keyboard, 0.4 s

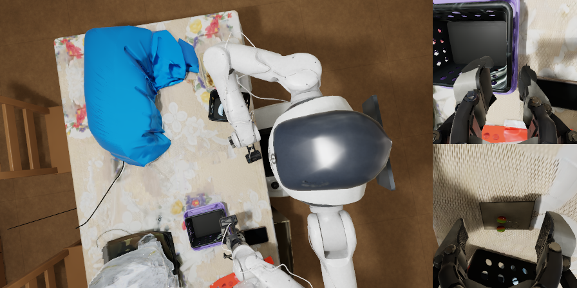R 111 1331 75, 0 100 0, -92 0 -40, 86. L 50 1204 -325, -26 92 29, 95 19 25, 28. Camera 1348, 0 100 4, 100 0 0

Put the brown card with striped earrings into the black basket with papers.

R> f4 L> x1
